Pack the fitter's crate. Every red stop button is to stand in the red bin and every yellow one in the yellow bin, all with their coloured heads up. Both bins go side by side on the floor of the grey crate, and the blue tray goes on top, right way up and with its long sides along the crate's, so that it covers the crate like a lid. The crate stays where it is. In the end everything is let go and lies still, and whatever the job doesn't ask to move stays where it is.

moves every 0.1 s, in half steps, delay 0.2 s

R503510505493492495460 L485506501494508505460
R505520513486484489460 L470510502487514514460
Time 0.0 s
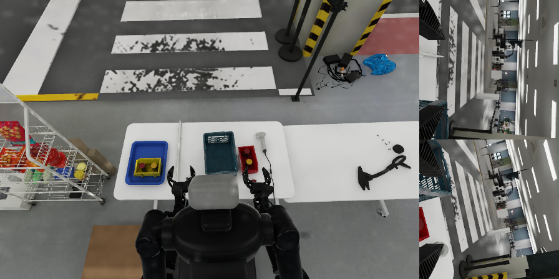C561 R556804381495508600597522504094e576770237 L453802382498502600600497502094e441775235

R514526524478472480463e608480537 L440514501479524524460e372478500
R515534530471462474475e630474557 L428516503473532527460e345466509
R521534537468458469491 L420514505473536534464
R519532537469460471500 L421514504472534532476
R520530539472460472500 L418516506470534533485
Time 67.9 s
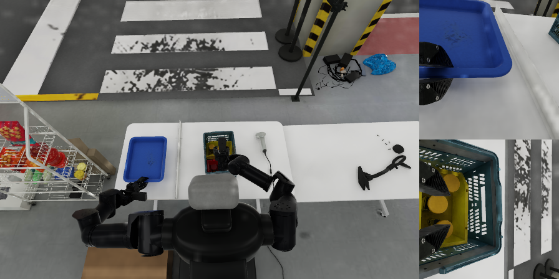C561 R512833421498572570600499504045e580765325 L391852374529567568500571430014e376740281

R594418477487446491500 L605406503498500496490
R596430473484446490500 L606414505499498498490
R606444471484448490500 L614418507
R608454470486448489500e566418480 L616420508502500499490
R608472465486450489500e554432477 L616426508499498498490
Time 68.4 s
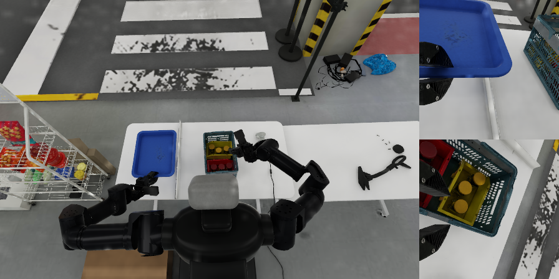C561 R532816412475582551588497548045e606744326 L414830374528568567503570428014e370722277

R564482481490470494500 L573450510
R563488479492472493500 L577452510
R541494479491476496500 L541470510
R551496485493482495500 L565462509504500498490
R537498481492478497500 L559466510
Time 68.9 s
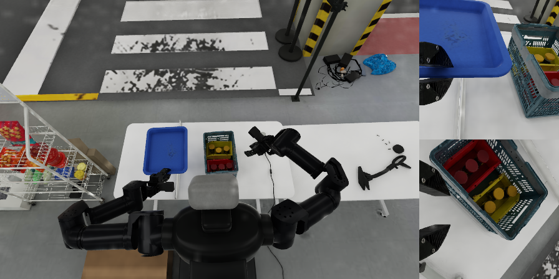C561 R552811405466589531565498576045e617730322 L434819374527570566504568427014e371723278

R534500487496486497500 L570464509
R510498497 L552472509
L519484511
L508492507
L499494507e502508495
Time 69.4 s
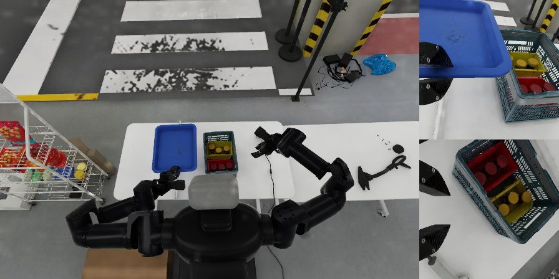C561 R559811402465591524556500583045e620726320 L447813375527570567504568427014e373731280

L498494505
L496496506
L496496506
L498496505
hold
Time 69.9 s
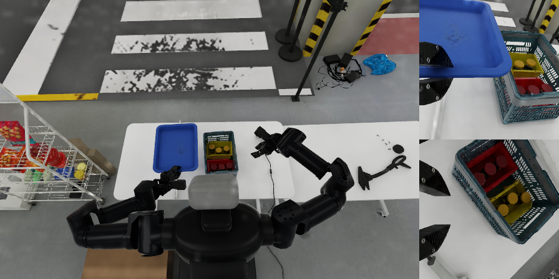C561 R559811402465590524556500583045e620726320 L448812375527569567504569427014e373732280

hold
hold
hold
hold
L518500500497498499490
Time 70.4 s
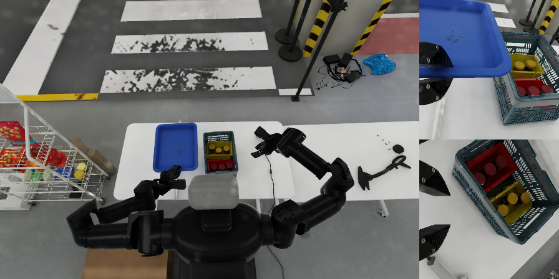C561 R559811402465590524556500583045e620726320 L448812376527569567504569428014e373733280

L537500502
L581494501
L608494501497500499490
L627496498
L627496498496500497490
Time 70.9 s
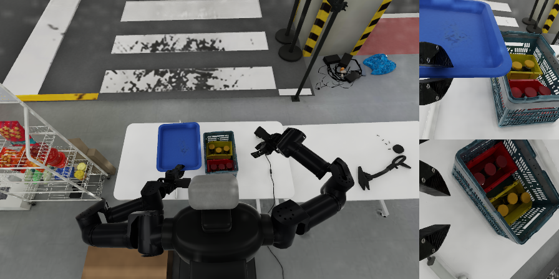C561 R559811402465590524556500583045e620726320 L456812377524570567505568427014e379744285

L622498501496500500490
L623498500
L620496502496502502490e616546587
L615498502e624540572
L617502501496500502490
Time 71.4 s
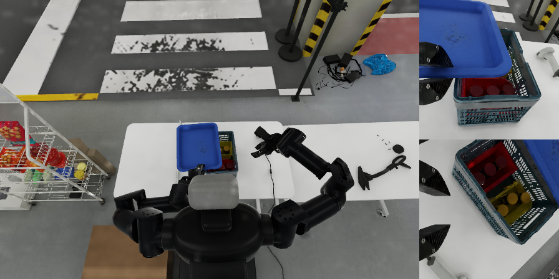C561 R559811402465590524556500583045e620726320 L486811377524572565507565425014e403764304

L614504503
L593516502
L569526499
L538528501e546530463
L521528498e529534447
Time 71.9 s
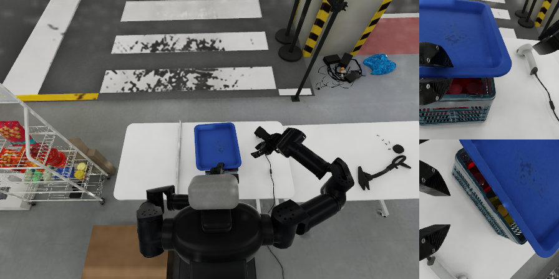C561 R559811402465590524556500583045e620726320 L513812379523574564506564423014e430773313

L502540495
L501536497
L503534496
L501538493e510524445
L500540491e511524443
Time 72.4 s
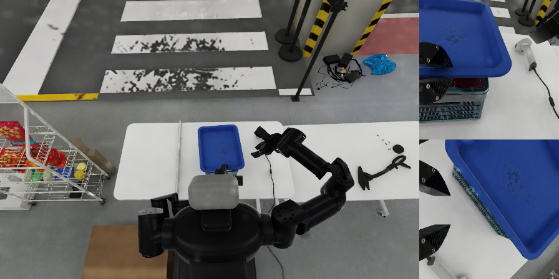C561 R559811402465590524556500583045e620726320 L517819379523574564506564424014e436779304

L499546489
L500538491
L499532489
L500520491496500502514
L502514490496500502513
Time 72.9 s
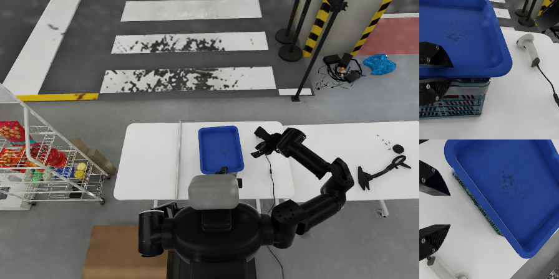C561 R559811402465590524556500583045e620726320 L517826379523573565506565425015e437782296

L503508492496502502511
L504506494497502499505
L503504496e502504490
L500504496
L500504496
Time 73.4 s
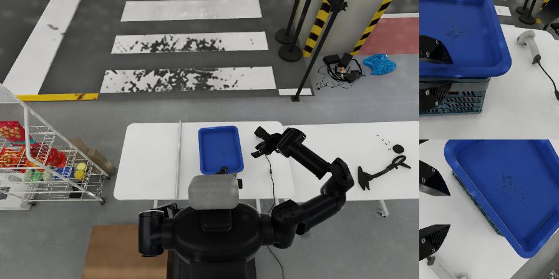C561 R559811402465590524556500583045e620726320 L517828378523574564506564424026e437783295

hold
hold
hold
hold
hold
hold
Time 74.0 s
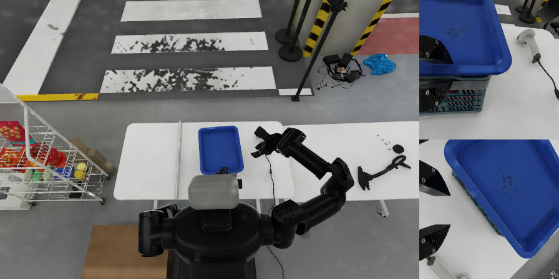C561 R559811402465590524556500583045e620726320 L517828378523574563506564423026e437783294

L495492491498500501510
L493484481494500501510
L472470472488500499520
L451458466484500499515
L420438467484500499519e436486501
L404420466487502500513e423484490
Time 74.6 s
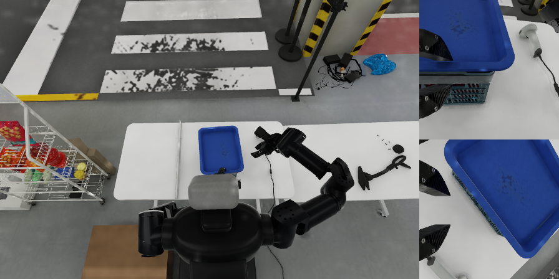C561 R559811402465590524556500583045e620726320 L512825372523579557506558418040e433782295

L400420475490500498508
L411420485
L449448497
L486480503e495502489
Le510508488
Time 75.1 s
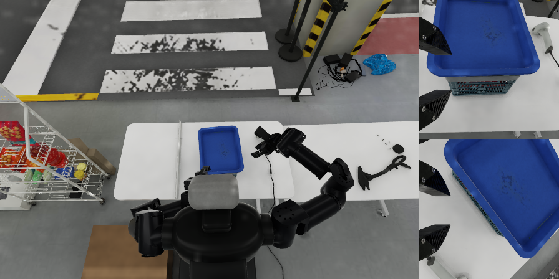C561 R559811402465590524556500583045e620726320 L491808365523584549505550413055e416777296

hold
hold
hold
hold
hold
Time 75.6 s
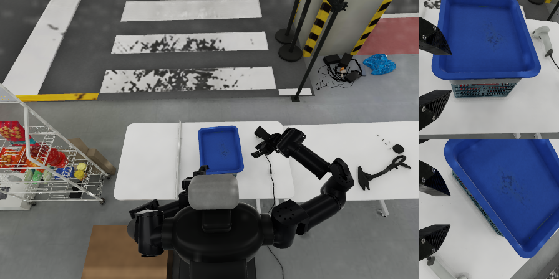C561 R559811402465590524556500583045e620726320 L490807365523584550505550414055e415777294

hold
hold
hold
hold
hold
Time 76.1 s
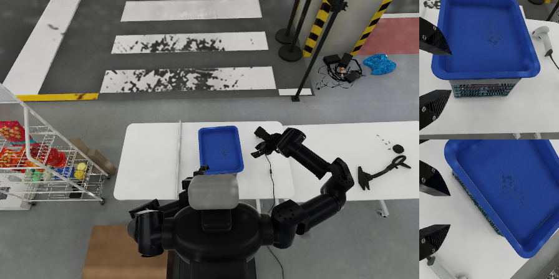C561 R559811402465590524556500583045e620726320 L490807365523583550505550414055e415777294

hold
hold
hold
hold
hold
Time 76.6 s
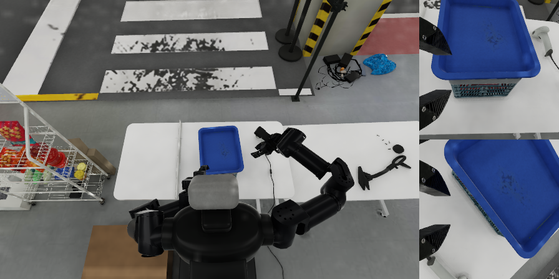C561 R559811402465590524556500583045e620726320 L490807365523583550505550414055e415777294

done
